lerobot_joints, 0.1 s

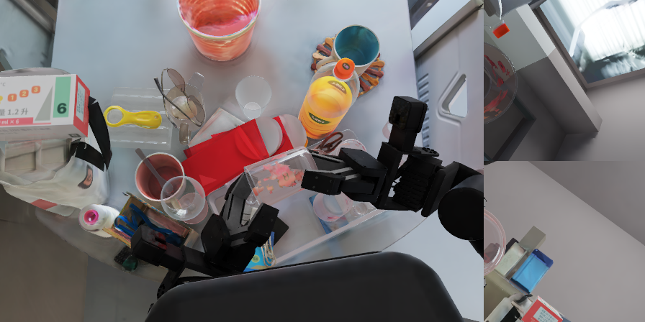R joints 19 -40 11 -115 -76 30 57, 277 -81 303, 15 94 32, 62 17 -76, 61. L joints 33 20 -38 -116 55 -20 -31, 256 -21 300, 68 -61 41, -62 -17 77, 89. Camera 159 20 898, 23 -3 -97, -14 -99 0
{"right_j1.pos": 18.7, "right_j2.pos": -40.3, "right_j3.pos": 11.4, "right_j4.pos": -115.1, "right_j5.pos": -76.1, "right_j6.pos": 30.3, "right_j7.pos": 56.9, "right_grip.pos": 58, "left_j1.pos": 32.8, "left_j2.pos": 20.3, "left_j3.pos": -37.8, "left_j4.pos": -116.1, "left_j5.pos": 55.0, "left_j6.pos": -19.9, "left_j7.pos": -31.0, "left_grip.pos": 84}

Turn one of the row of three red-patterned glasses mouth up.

{"right_j1.pos": 18.7, "right_j2.pos": -40.3, "right_j3.pos": 11.4, "right_j4.pos": -115.1, "right_j5.pos": -76.1, "right_j6.pos": 30.3, "right_j7.pos": 56.9, "right_grip.pos": 45, "left_j1.pos": 32.2, "left_j2.pos": 20.0, "left_j3.pos": -38.2, "left_j4.pos": -116.3, "left_j5.pos": 54.8, "left_j6.pos": -19.5, "left_j7.pos": -30.1, "left_grip.pos": 83}
